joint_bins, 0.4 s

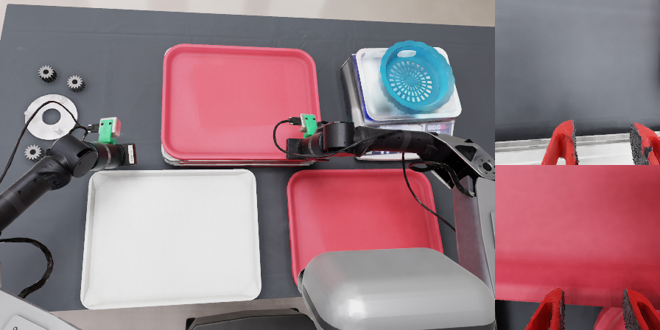R joints 28 159 -75 -25 -81 88, 458 -55 116, 20 12 -97, -2 -99 -12, 24. L joints -24 117 -80 10 52 -39, 471 381 94, 29 -26 -92, -2 -96 27, 24. Camera 183 206 1010, 27 -14 -95, -7 -99 13

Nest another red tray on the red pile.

130 128 115 129 130 116 66 125 139 112 116 126 136 64
